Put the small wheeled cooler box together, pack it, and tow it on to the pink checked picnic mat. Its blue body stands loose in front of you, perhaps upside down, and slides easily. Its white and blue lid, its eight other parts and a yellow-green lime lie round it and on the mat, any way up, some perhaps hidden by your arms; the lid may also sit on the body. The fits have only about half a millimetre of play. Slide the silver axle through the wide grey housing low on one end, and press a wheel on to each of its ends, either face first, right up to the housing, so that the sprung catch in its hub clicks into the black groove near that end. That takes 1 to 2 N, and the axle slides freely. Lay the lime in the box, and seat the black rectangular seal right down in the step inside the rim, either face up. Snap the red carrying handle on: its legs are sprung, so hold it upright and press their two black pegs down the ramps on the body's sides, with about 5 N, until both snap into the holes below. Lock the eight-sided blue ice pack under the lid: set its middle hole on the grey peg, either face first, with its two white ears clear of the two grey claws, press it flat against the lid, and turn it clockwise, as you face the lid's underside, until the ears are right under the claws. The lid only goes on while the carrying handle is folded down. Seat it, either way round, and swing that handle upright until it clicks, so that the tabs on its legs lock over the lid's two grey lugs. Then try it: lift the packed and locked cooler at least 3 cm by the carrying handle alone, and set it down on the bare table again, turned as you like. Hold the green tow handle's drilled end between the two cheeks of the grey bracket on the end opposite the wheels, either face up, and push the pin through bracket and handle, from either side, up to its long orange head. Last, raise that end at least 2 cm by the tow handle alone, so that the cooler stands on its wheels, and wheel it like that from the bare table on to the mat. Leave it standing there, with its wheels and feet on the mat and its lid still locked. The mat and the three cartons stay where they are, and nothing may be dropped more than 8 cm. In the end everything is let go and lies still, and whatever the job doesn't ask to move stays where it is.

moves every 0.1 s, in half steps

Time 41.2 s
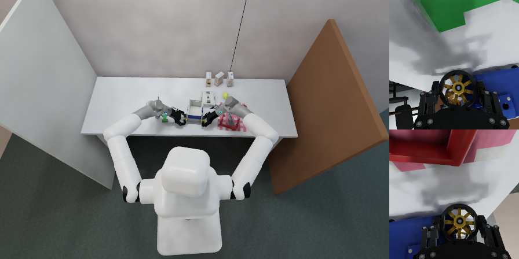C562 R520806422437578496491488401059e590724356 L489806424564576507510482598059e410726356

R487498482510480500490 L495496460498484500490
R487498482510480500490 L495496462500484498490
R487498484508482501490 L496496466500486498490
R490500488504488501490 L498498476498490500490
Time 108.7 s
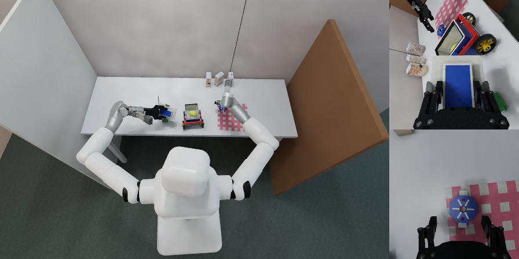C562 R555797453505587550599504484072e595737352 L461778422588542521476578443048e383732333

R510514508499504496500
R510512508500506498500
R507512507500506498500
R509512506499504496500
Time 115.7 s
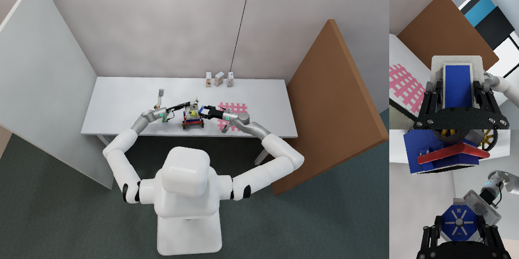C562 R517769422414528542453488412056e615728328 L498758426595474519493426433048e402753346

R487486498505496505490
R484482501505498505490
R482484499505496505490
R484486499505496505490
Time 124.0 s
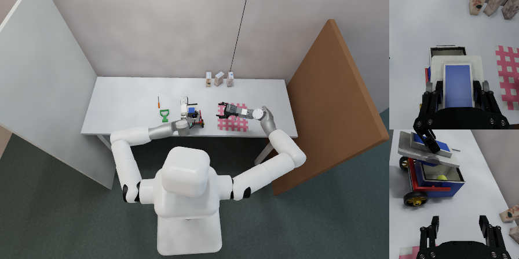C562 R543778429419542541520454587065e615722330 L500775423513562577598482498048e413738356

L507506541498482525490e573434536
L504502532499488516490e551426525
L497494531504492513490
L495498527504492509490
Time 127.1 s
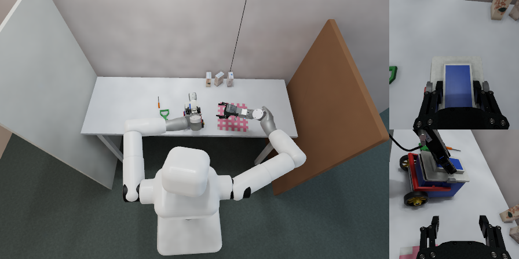C562 R543778429419542541519454587065e615722330 L501784436493561579599499510048e432724363

L499518496
L499516494
L500500500500500500490
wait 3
L498500498
L497496496
L495496493500498502490
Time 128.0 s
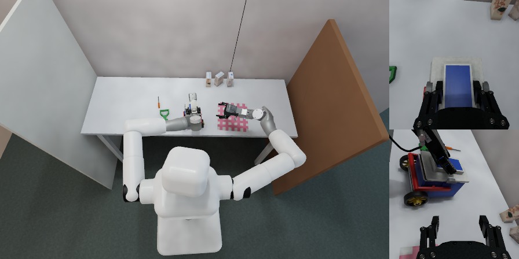C562 R543778429419542541519454587065e615722330 L501784435493561579599499510048e432724363

L490498492
L495502495
L496504501
L496506501
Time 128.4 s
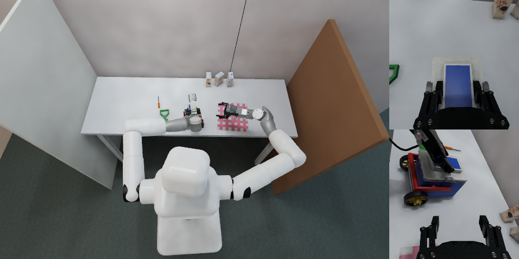C562 R543778429419542541519454587065e615722330 L501784434492561579599500511048e432723363

L498510500e504492501
L498512500e506492501
L500508500
L500508500
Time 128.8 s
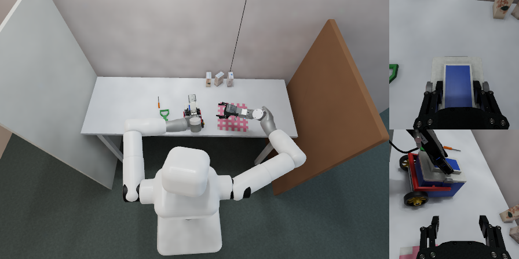C562 R543778429419542541519454587065e615722330 L500785434492560579599499511048e432723363

L500506500
L500506498
L498506498
L498506498
L500506498
L500506498
L498506498
L498506498500500500515
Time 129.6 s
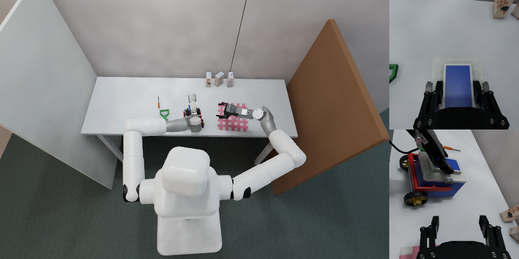C562 R543778429419542541519454587065e615722330 L501785435492560580599499511048e432723363

L498506498500500500515
L500506498500500502513
hold
hold
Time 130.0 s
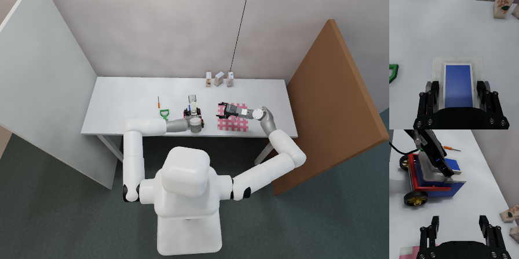C562 R543778429419542541519454587065e615722329 L500786435491560580599500511061e432723363

hold
hold
R484490493511504494460 L489476486500502500500
R471478485522508488460 L481452473502506500500
R466474480519504493464 L480444479504504499500
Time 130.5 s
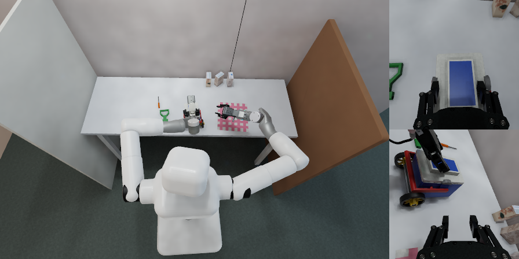C562 R540776428423542548520445581029e617721326 L498782431493560580600500508061e427720362

R468484479517504493483 L459466495508508499500
R471494483521506490493 L440484503510514498500
R466496478521506490500 L418494508510514500500
R466500478519508491500 L422492508510516498500
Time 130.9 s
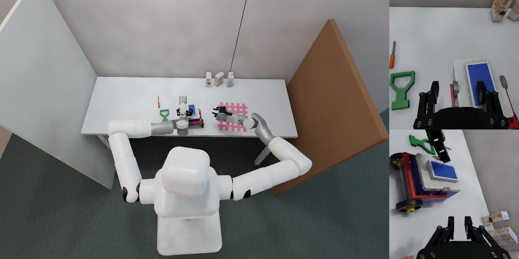C562 R535774425428540556519434572017e619721321 L489779430501555583600499499061e415718358

R466504478521506490500 L420494506508516499500e413482455
R466506478521506490500 L418494506508514501500e418484450
R468514477519506491500 L418490508510514500500
R465516476519506491500 L420492506510514498500
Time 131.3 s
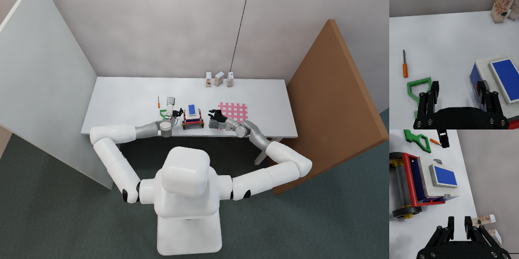C562 R528775422435535568517420557017e619722319 L473779431514550585599499485061e397716347

R465518476518506489500 L418492506510512498500
R463522474518506489500 L420494506510512500500
R463524476519506491500 L420494506510514500500
R465526476519506491500 L420494506510514500500e443516429
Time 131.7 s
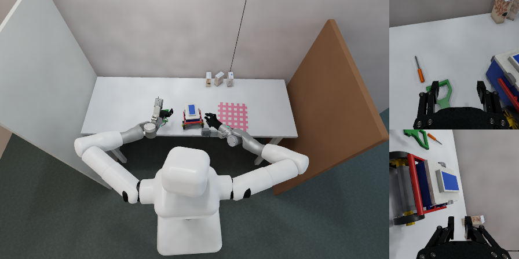C562 R522777418442528577514411543017e618724323 L459779432525544586596500473061e385716335

R459534473522508486500 L446492507506506499500e466514455
R452542468527510483500 L474496505
R449550464526506485500e464550561 L498492502
R456552467520506488500e464556551 L498492502
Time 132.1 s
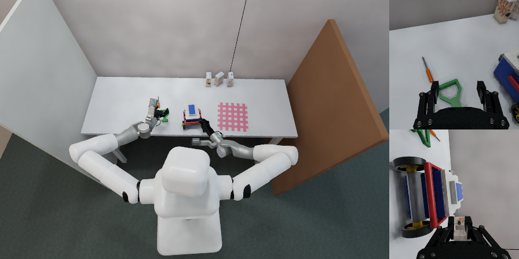C562 R514784413451517585506403523017e612730334 L454779432526543586596500472061e381718330

R469544477515506491500 L500492502
R473538486511504492500 L500492502
R484532499509504494500 L500496502
R484526501508502497500 L500496502
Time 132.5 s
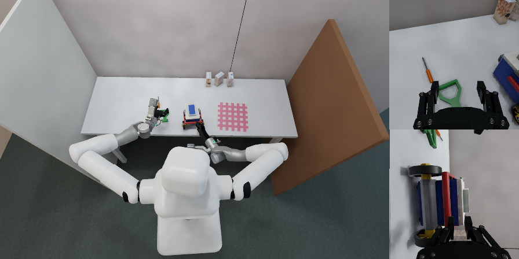C562 R509790411454511588502401514017e606738341 L454779432526543587596500472061e381718330

R490522502505502495500
R490518500504502497500
R490514502504502497500
R492516501504502497500
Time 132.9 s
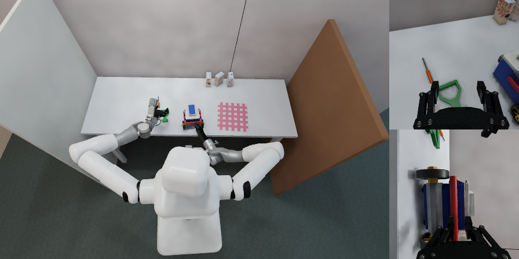C562 R507793411455509589500401511017e603741343 L454779432526543587596500472061e381718330

R492516501504502497500
R494514501504502497500
R496508501
R500504500
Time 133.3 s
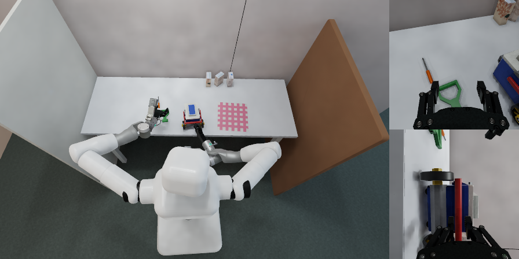C562 R506795411456508589499400509017e601743344 L454778432526543587596500472061e381718330

hold
hold
R496502511
R491502520
R490504524
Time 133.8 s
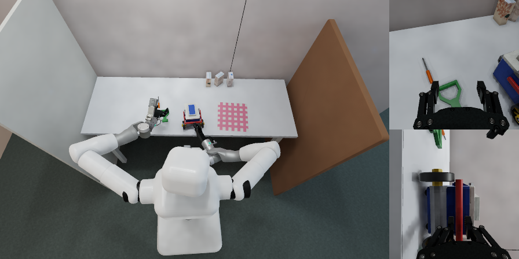C562 R505795414456508589499400508017e600744345 L454778432526543587596500472061e381718330

R490502524
R493500518
R494498511
R497494507492500499500
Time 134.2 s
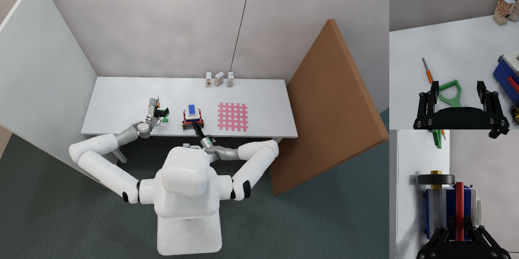C562 R504796416456509589498400510017e599743346 L454778432526543587596500472061e381718330

R499488504486500499500
R498478502486500500500
R498478500486500500500
R497472505477500498500
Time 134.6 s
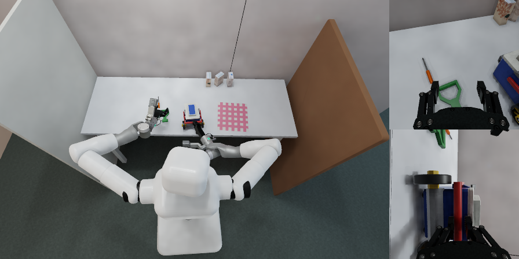C562 R504794417457519588498402520017e601739346 L454778432526543587596500472061e381718330

R497464509467500498500
R496456511465498498500
R496460511465498498500
R496464513467500498500
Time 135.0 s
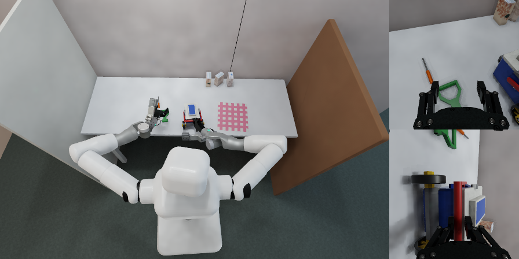C562 R504790418458547578494413549017e603726345 L454778432526543587596500472061e381718330

R495464515467500498500
R495466519467496500500
R496464523470492503500
R499470527469490508500e502484498
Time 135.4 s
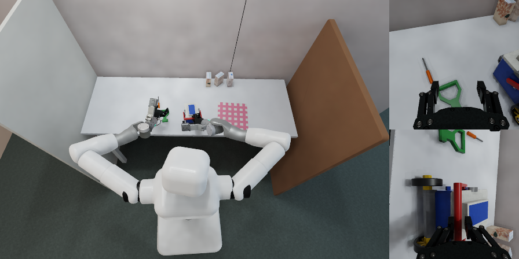C562 R503785419454565561492429570017e603719346 L454778432526543587596500472061e381718330

R497474529470488512500e498494500
R499478529470488513500
R501482528470488513500
R499480531470490515500
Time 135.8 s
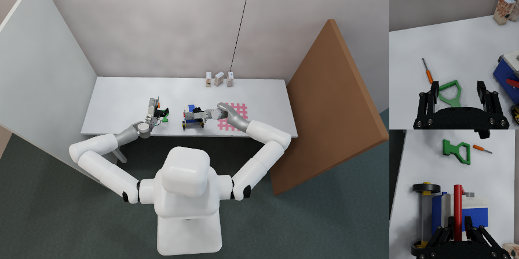C562 R502782423442572539490446584017e601718347 L454778432526543587596500472061e381718330

R499482531468492516500
R499488529468492516500
R499490529468492516500
R501492528467494518500
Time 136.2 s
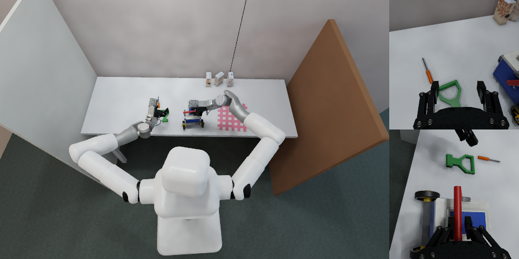C562 R501779427432571517489467594017e595719353 L454778432526543587596500472061e381718330

R499494529467496518500
R502498520481500509500
R499500518485500509500
R496498513480498512500
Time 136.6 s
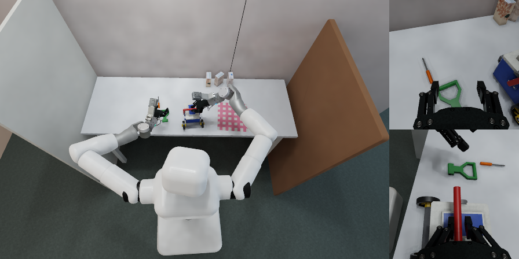C562 R501778430426567506489480597017e588722357 L454778432526543587596500472061e381718330

R497500517480498512500
R497500517480500512500
R497500517480500512500
R497502517480500512500
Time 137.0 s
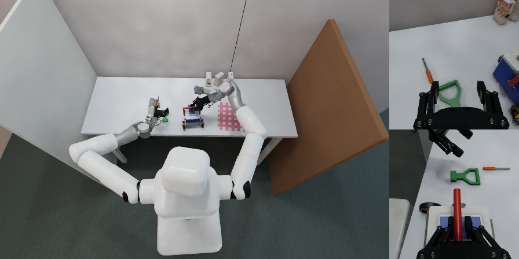C562 R500778433420560493489496599017e578727362 L454778432526543587596500472061e381718330

R499502514487500506500
R501502508494502503483
R500500502498500502483
R500500500500500500489
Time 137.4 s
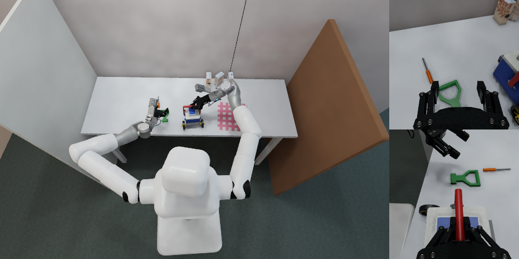C562 R500778434419558491489500599012e574729364 L454778432526543587596500472061e381718330

R500500500500500500489
R500500500500500500489
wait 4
R500492500
R500484500
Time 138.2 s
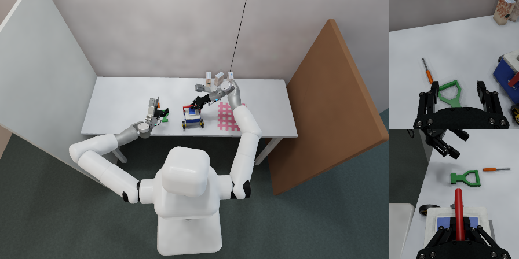C562 R500778434419558491489500599012e574728364 L454778432526543587596500472061e381718330

R500462500
R498440500
R495430505503506504490
R495430507503514504490
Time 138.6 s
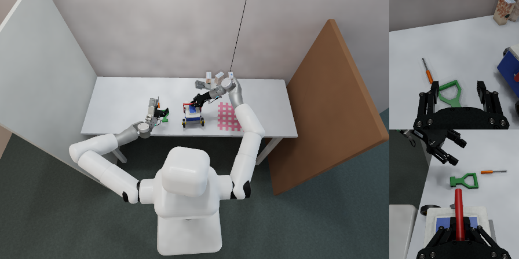C562 R500770435419559494493501600012e577725363 L454778432526543587596500472061e381718330

R498452511503526504490
R496468513503534504490
R497482509502534502490
R493480507503534504490
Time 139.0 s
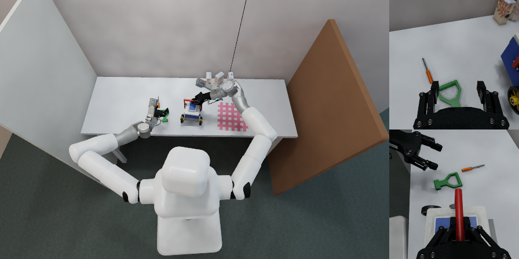C562 R501768439421559515519501598012e589722357 L454778432526543587596500472061e381718330

R493478507503534504490
R495480507503534504490
R495484507503534504490
R493484507503534504490
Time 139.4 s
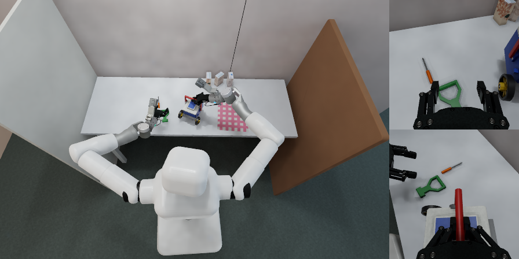C562 R502767442428559537545500589012e596723352 L454778432526543587596500472061e381718330

R493484507502534502490
R493482507502536502490
R494482509503536504490
R494482509503534504490
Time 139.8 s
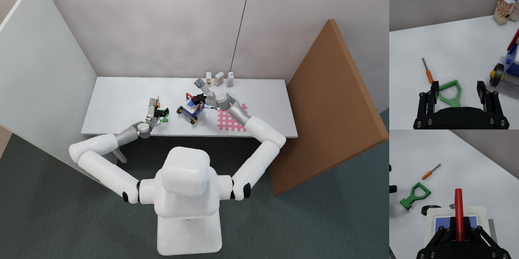C562 R503767444441559555568500573012e598726350 L454778432526543587596500472061e381718330

R496484511502534502490
R494484511504536501490
R492482510505534503490
R490482510505534503490
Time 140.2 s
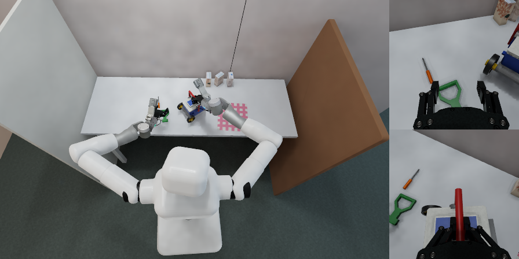C562 R505768447459559569586499552012e596729352 L454778432526543587596500472061e381718330

R492480514505536503490
R492480512503536504490
R492482512503536504490
R494482513504536501490e452522527
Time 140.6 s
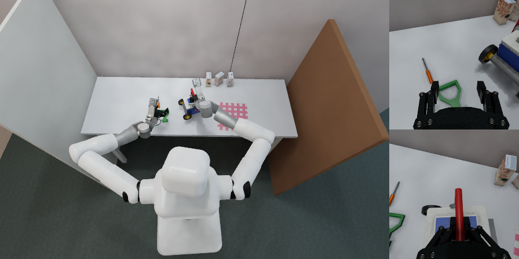C562 R505767449480559578597499526012e588731357 L454778432526543587596500472061e381718330

R497484515504536501490e448520528
R497484517503536504490
R497484517503536504490
R499484516504538501490
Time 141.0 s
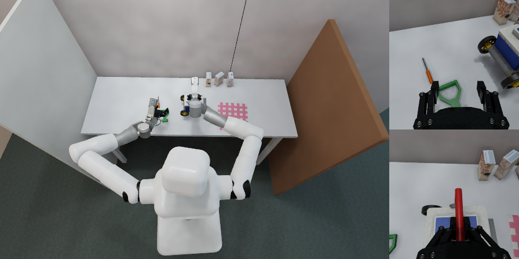C562 R506767452501559581600499499012e577732362 L454778432526543587596500472061e381718330

R499488514502538502490
R499490514502538502490e429382525
R505494519508530497490
R512496524511522494490
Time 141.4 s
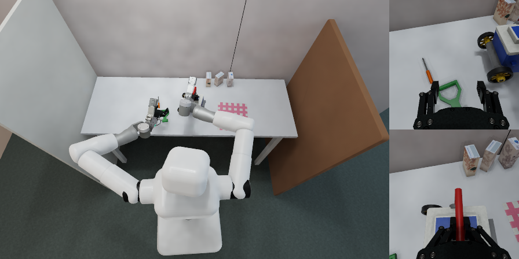C562 R506770454520559578597500475012e564721366 L454778432526543587596500472061e381718330

R506508511504514497490
R499508506
R499504508
R501512506
